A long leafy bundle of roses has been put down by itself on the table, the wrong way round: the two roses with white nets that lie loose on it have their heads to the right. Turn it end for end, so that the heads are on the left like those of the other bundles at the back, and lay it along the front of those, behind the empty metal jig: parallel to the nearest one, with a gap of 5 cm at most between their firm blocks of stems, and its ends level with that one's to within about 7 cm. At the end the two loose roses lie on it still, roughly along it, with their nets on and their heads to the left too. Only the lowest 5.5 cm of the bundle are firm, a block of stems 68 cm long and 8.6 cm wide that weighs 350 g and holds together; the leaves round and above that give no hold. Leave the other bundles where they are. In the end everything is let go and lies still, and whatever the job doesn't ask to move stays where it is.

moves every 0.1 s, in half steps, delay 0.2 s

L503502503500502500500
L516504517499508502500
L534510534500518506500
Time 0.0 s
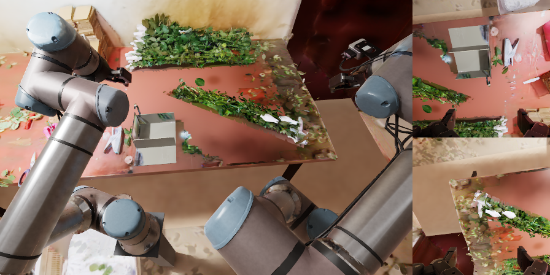C556 R610635386504588548400500508087 L427638397502588547400500503088

L559518558499532510500
L586526580501546513500
L611536599500558516500
L638548617501570519500
L662562626502580523500
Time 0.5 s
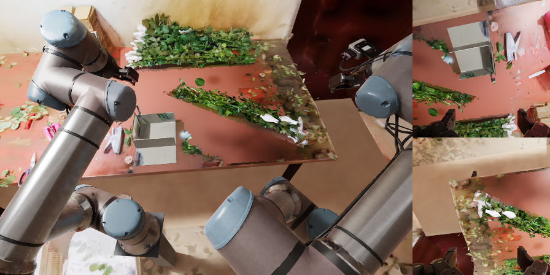C556 R610635386504588548400500508087 L435641405504589546402496517088

L685578632503590526500
L706594632505598528500
L665576600504578522500
L678588593504582522500
L692602586506586522500
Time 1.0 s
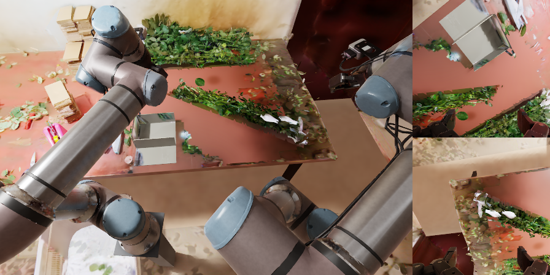C556 R610635386504588548400500508087 L457650422512589544417485553088

L718624583508596523500
L675602563507578519500
L688616554509582519500
L695628544511586520500
L710646536513594522500
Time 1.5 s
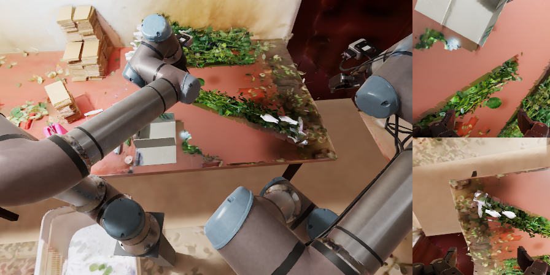C556 R610635386504588548400500508087 L488667436521590538454474585088

L668618524510574517500
L670626514510576517500
L667632503512576516500
L672640494512578516500
L668644484513578514500
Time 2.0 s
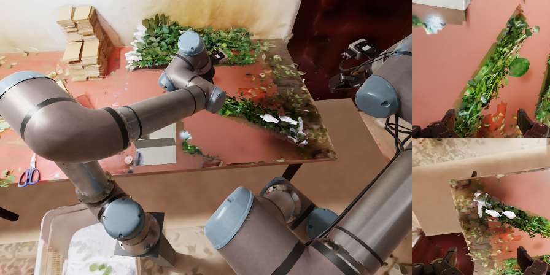C556 R610635386504588548400500508087 L515686440527591533495467594088

L653638478513574514500
L633622477511564511500
L606600478510552509500
L578574482507538506500
L549546487505524504500
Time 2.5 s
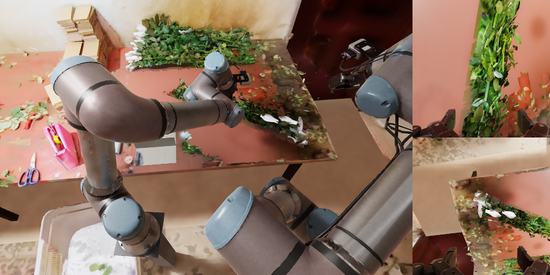C556 R610635386504588548400500508087 L538707438532591528533462587088

L529526492504514501500
L516512496502508501500
L509506498
L504504499
L504502499
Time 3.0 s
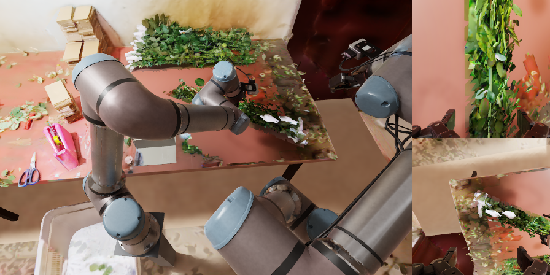C556 R610635386504588548400500508087 L543712436533591526542461582088

hold
hold
hold
hold
hold
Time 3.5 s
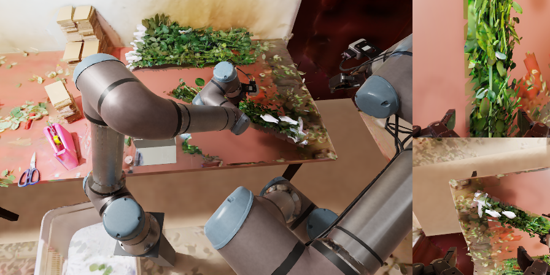C556 R610635386504588548400500508087 L544713436533591526543461582088

hold
L500508508498500501500
L499516518493500504500
L500522523490500506500
L501530527488500505500
L503534526488500507500
L506538524488500507500
L508540525488500507500
L507538521488500507500
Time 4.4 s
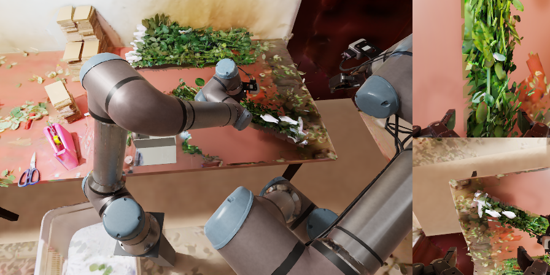C556 R610635386504588548400500508087 L545716439531592522543466583088

L507540521488500505500
L505542518488500505500
L505544518490500506500
L504544516490500507500
L504546514490500507500
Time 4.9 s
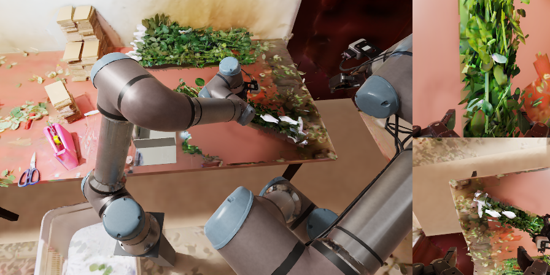C556 R610635386504588548400500508087 L547722443528595515545473585088

L503546511490500507500
L502540509490500506500
L501530511493500502500
L501522511
L504514516496500501500
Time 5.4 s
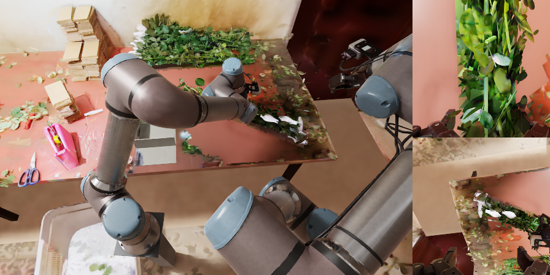C556 R610635386504588548400500508087 L548729444525596511546478586088

L505510518495500503500
L505508518490500507500
L506510516483500510500
L504510514476498512500
L501512511473498515500
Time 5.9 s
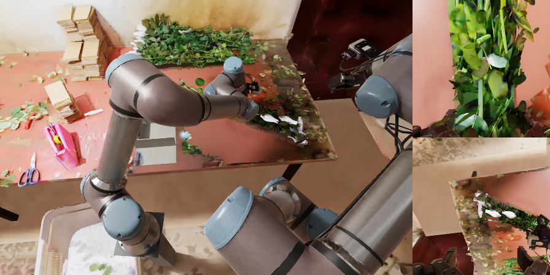C556 R610635386504588548400500508087 L548730447524597508546481587088

L498514506473498515500
L498514501475500514500
L496516499483500510500
L496516499488500507500
L496512499493500504482
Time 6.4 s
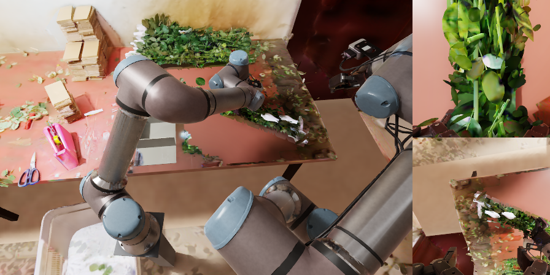C556 R610635386504588548400500508087 L549732448517598495546497589088

L496508501496500501482
L496504501498500501482
L496502501
L498496501500500500484
L498490499500500500484
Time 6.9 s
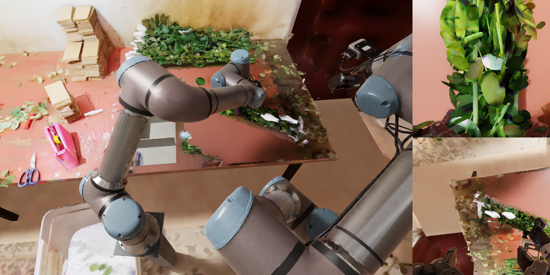C556 R610635386504588548400500508087 L549733448516598492546500589086

L501474498500500500484
L503458497
L505432497
L509406498
L507390498
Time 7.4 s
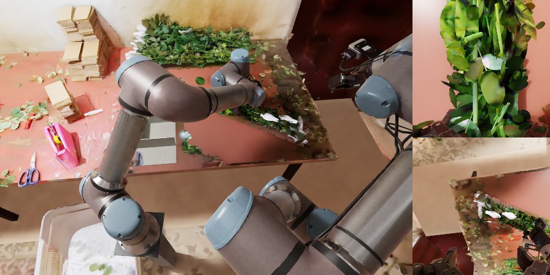C556 R610635386504588548400500508087 L549731448515598491546501589086

L507380498
L504384499
L504390499
L504418499
L504442499
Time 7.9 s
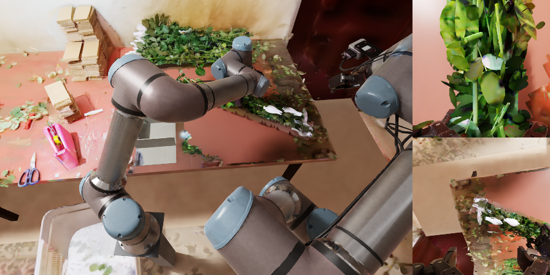C556 R610635386504588548400500508087 L549716447515598491546501589086

L504464499
L504478499
L504486499
L502488499
L502492499
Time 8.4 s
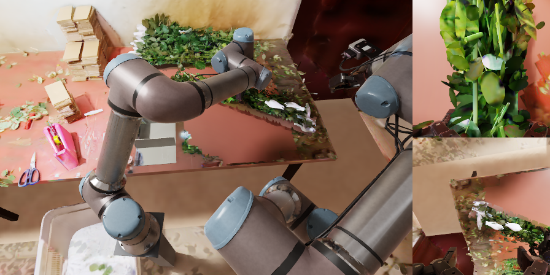C556 R610635386504588548400500508087 L549710448515598491546501589086

L502494499
hold
hold
hold
hold
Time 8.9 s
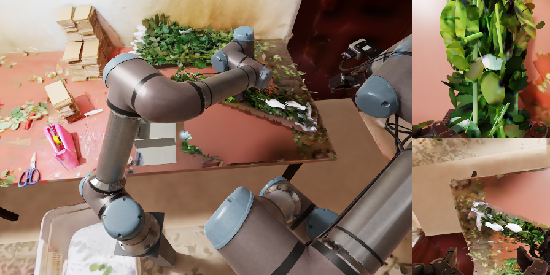C556 R610635386504588548400500508087 L550708447516598492546500589086

hold
L492498506500504500490
L484492512500510500490
L478486521500520500490
L470482527500530500490
L469482529499542502490
L465484530499552502490
L472488525499544502490
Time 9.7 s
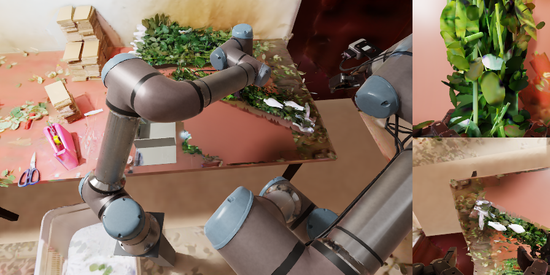C556 R610635386504588548400500508087 L547706450515598491555500584086

L470488525500548500490
L470490527500552500490
L475492522498542499490
L473492524498546499490
L472494525498550499490
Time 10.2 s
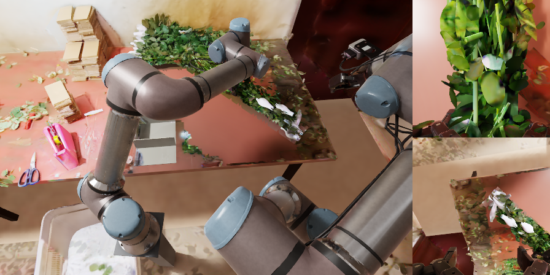C556 R610635386504588548400500508087 L543704453512599487574500567086

L476496520500540500490
L473496522500546500490
L470494525499550502490
L476496520499542502490
L473496524499546502490
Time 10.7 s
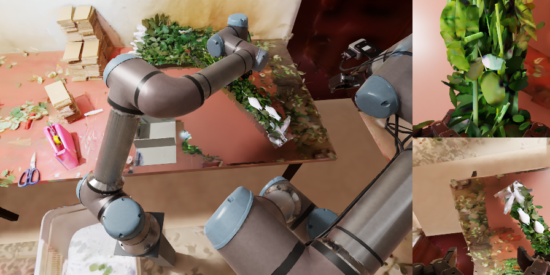C556 R610635386504588548400500508087 L539703457509598485588500548086

L470496525500552500490
L475498522500542500490
L473498524500546500490
L470498527500550500490
L475500522498542501490
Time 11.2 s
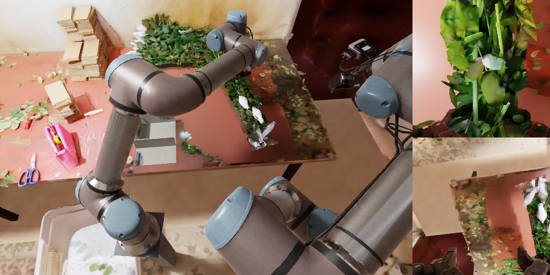C556 R610635386504588548400500508087 L536702460505599484596500527086

L473500524498546501490
L470500527498550501490
L475500522500542500490
L471500523500546500490
L470500525500550500490
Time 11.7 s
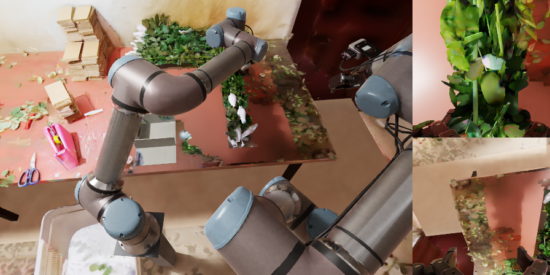C556 R610635386504588548400500508087 L532702463500598482600500501086

L474500520500542500490
L471500523500546500490
L470500527499552502490
L475502522499542502490
L472502525499546502490
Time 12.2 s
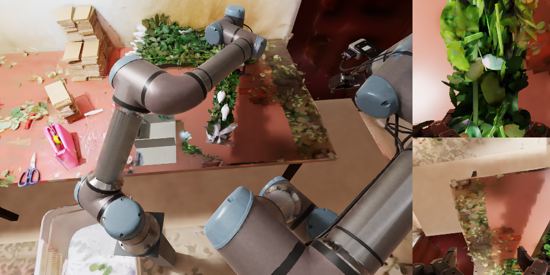C556 R610635386504588548400500508087 L528701467496599483597500477086

L470502527498550501490
L473502522498540499490
L471504523498546499490
L468504524500550500490
L475504522500542500490
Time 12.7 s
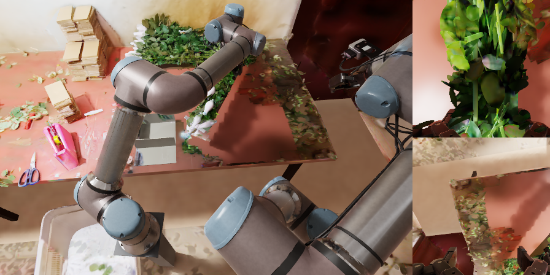C556 R610635386504588548400500508087 L524701470492598485589500454086

L473504524500548500490
L470504527499552502490
L475504522499542502490
L471504523499546502490
L470506527500550500490
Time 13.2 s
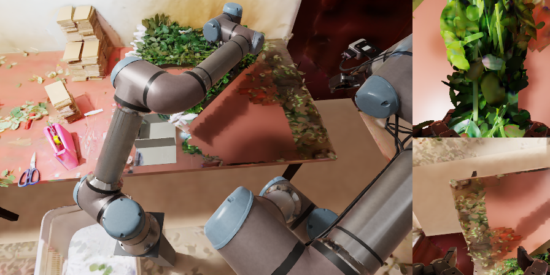C556 R610635386504588548400500508087 L520702474488599487575500433086

L473504522498540499490
L472506525498546499490
L470508527498550499490
L475506522500542500490
L472506525500544500490
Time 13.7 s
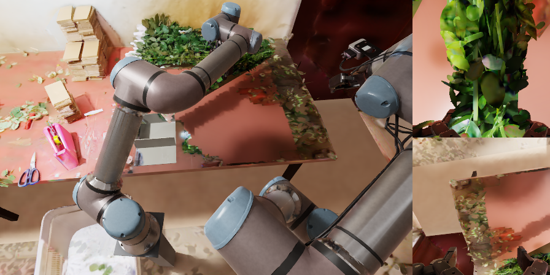C556 R610635386504588548400500508087 L517702477486598490559500419086

L470508527500546500490
L470506525499542502490
L468506526499542502490
L467508528499540502490
L465510530500540500490
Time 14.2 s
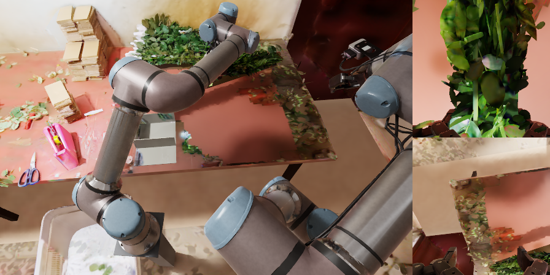C556 R610635386504588548400500508087 L512703481484598494536500407086

L470510525500532500490
L470510525500528500490
L468510526500526500490
L465510530500524500490
L470510525499520502490
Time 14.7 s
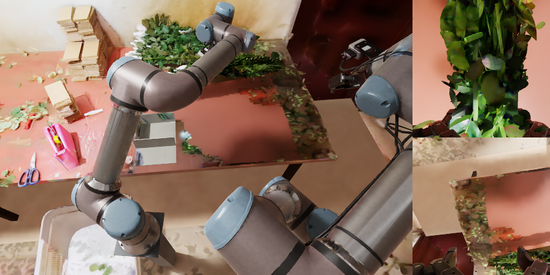C556 R610635386504588548400500508087 L508703484483598497520500402086

L468512526499516502490
L468514526499512502490
L467512530500510500490
L472512527500508500490
L470512527
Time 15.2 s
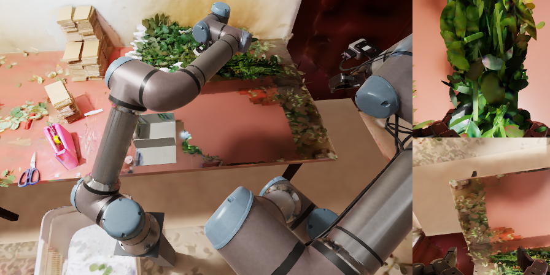C556 R610635386504588548400500508087 L503705488482598498510500400086

L469512529
L467514530
L472512527
L470514527
L469514529
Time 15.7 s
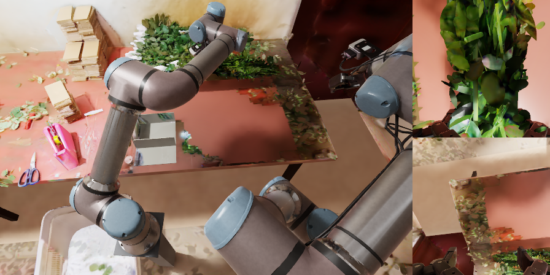C556 R610635386504588548400500508087 L500706492482598499508500400086

L467516530
L470514525
L470514527
L468516526
L467516528
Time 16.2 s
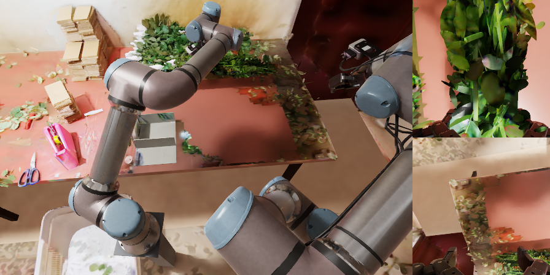C556 R610635386504588548400500508087 L495708496482598499508500400086

L471516523
L470516525
L468518526
L467520528
L471518523
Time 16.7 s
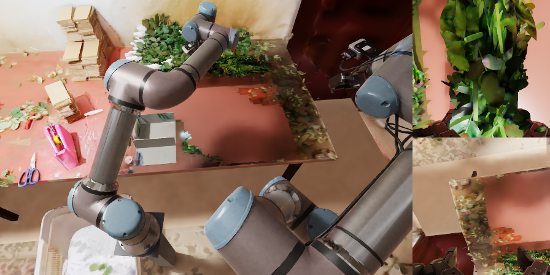C556 R610635386504588548400500508087 L491710500483598499507500400086

L470518525
L470520525
L467522528
L471518523
L471520523
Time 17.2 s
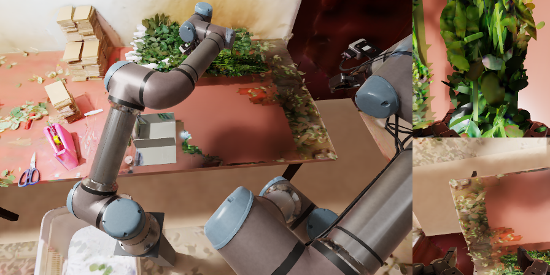C556 R610635386504588548400500508087 L487712504483598499507500400086

L470522525
L468524526
L473522524
L473522524
L473524524
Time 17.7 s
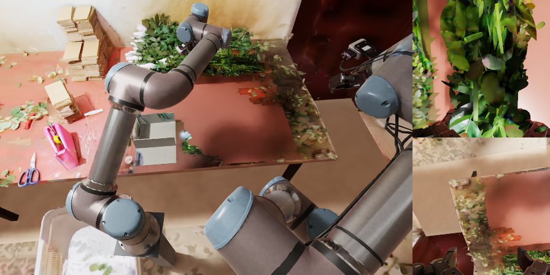C556 R610635386504588548400500508087 L483715508483598499508500400086

L470526525
L473524522
L473526522
L475526522
L475526522
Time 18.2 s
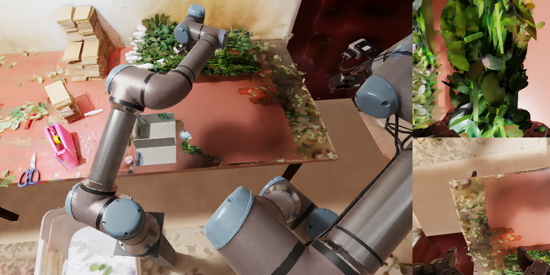C556 R610635386504588548400500508087 L479718511483598499507500400086

L476526520
L478526519
L479524517
L481524517
L481522516
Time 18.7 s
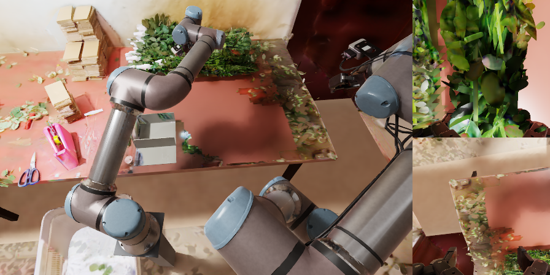C556 R610635386504588548400500508087 L476722514482598499507500400086

L484520514
L484520512
L487516509
L489516509
L490516507
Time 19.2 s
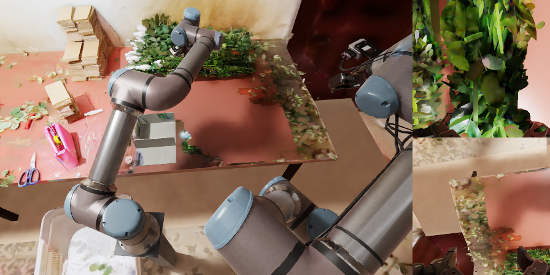C556 R610635386504588548400500508087 L474725516482598499507500400086

L490514507
L490514506
L492512506
L492512506
L492512506
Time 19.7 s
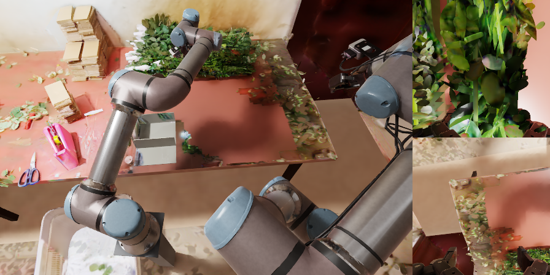C556 R610635386504588548400500508087 L473726518482598499507500400086

L493512504
L493510504
L493510504
L493510504
L493510504
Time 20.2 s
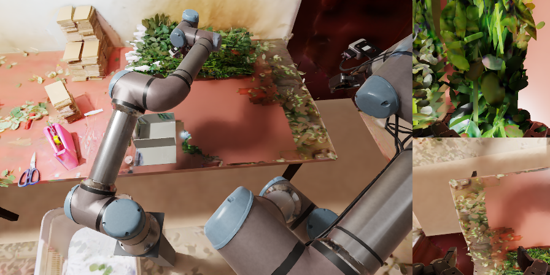C556 R610635386504588548400500508087 L472728518482598499507500400086

L493510504
L495510505
L495508505
L495508505
L495508505
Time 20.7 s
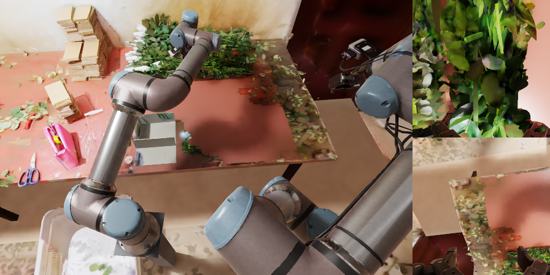C556 R610635386504588548400500508087 L472729519482598499507500400086

L495506503
L495506503
L496504501
L496504501
L496504501
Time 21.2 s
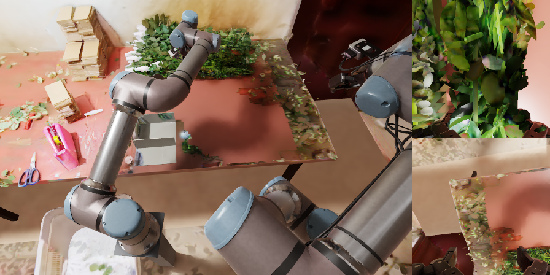C556 R610635386504588548400500508087 L471729519482598499508500400086

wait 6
L502506499
L502512499
L502516499
L502520501
L502518501
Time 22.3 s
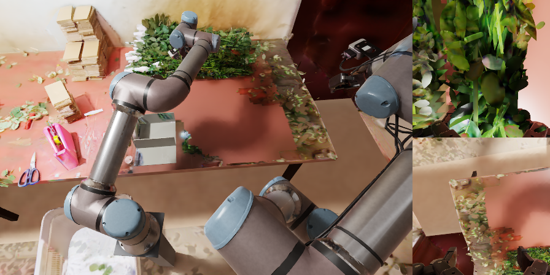C556 R610635386504588548400500508087 L471731519482598499508500400086

L502516501
L500514500
L500510500
L501506498500500500514
L502504499
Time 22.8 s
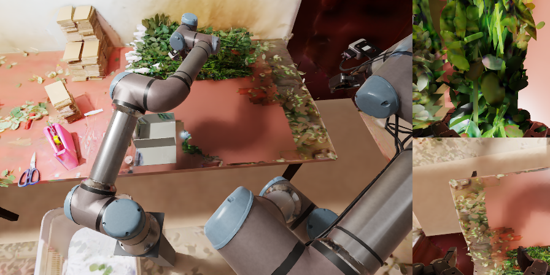C556 R610635386504588548400500508087 L471733519482598499508500400086

L502502499
L502498501
L502492501
L502484501
L502472501
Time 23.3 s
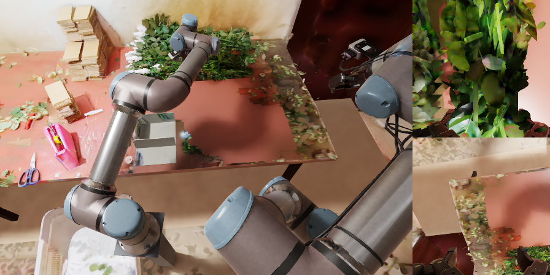C556 R610635386504588548400500508087 L471733519482598499508500400088

L502460501
L501440496
L502422492
L503398476
L504378462
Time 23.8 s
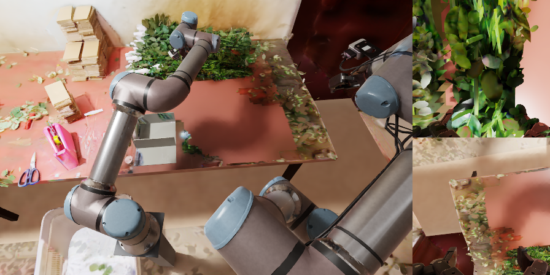C556 R610635386504588548400500508087 L471728519482598499508500400088

L506364441
L507358423
L507366408
L507374400
L505408421
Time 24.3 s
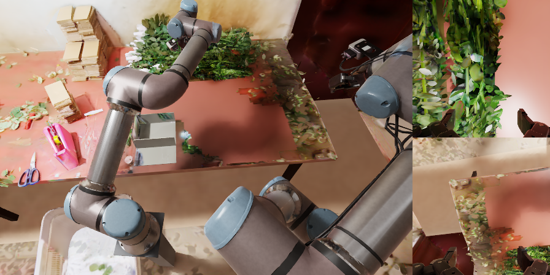C556 R610635386504588548400500508087 L472710512482598499508500400088

L505438445
L502464469
L502482484
L502490492
L503494497
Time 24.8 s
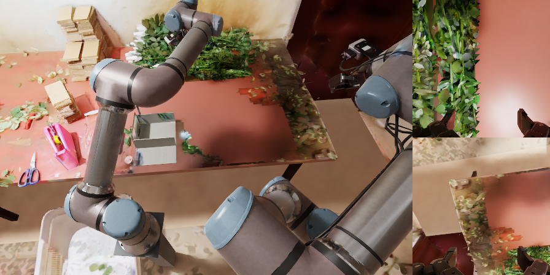C556 R610635386504588548400500508087 L472699502482598499508500400088

L502496499
hold
hold
hold
hold
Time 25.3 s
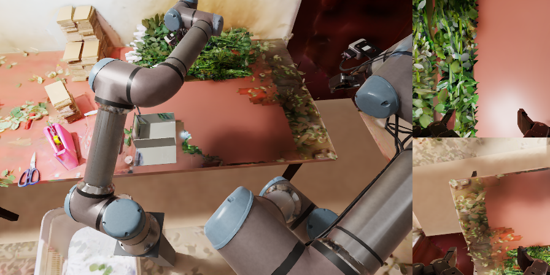C556 R610635386504588548400500508087 L473698502482598499508500400088

hold
hold
hold
hold
hold
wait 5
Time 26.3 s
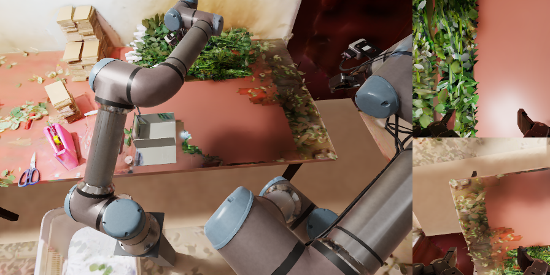C556 R610635386504588548400500508087 L473698502482598499508500400088

done
